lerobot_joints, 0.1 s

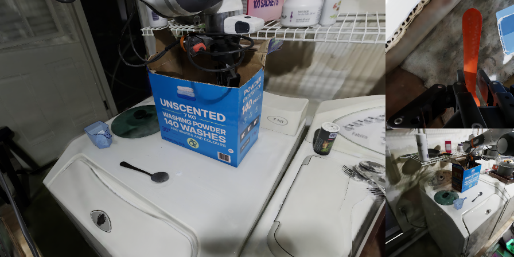R joints -3 27 -19 -86 3 113 19, 648 -232 165, -4 -8 -100, 63 77 -9, 18. Camera 194 -504 439, 61 55 -57, 63 -78 -9
{"j1.pos": -2.7, "j2.pos": 27.3, "j3.pos": -19.0, "j4.pos": -86.1, "j5.pos": 3.3, "j6.pos": 112.5, "j7.pos": 19.0, "grip.pos": 22}

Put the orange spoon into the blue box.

{"j1.pos": -3.9, "j2.pos": 28.8, "j3.pos": -18.0, "j4.pos": -86.8, "j5.pos": 4.6, "j6.pos": 114.0, "j7.pos": 15.2, "grip.pos": 0}
